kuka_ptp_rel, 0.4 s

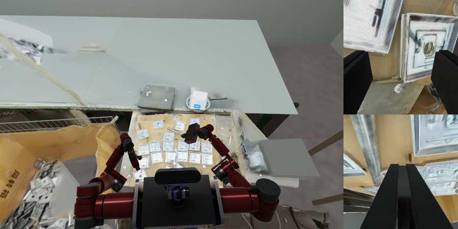R joints 148 -105 55 49 45 -71 -34, 523 -87 73, 21 60 -77, -94 34 1, 0. L joints -113 -91 127 -106 -44 130 6, 301 267 68, -37 -16 -91, -84 -35 41, 52. Camera -118 22 1305, 57 -2 -82, -4 -100 -1

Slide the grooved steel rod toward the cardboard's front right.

R: PTP_REL {A1 4.46, A2 -4.61, A3 -1.22, A4 -12.90, A5 -2.08, A6 8.30, A7 3.84}
R: GRIP(30.3)
L: PTP_REL {A1 -4.10, A2 0.08, A3 -2.10, A4 4.46, A5 2.97, A6 -3.99, A7 -0.52}
L: GRIP(52.4)
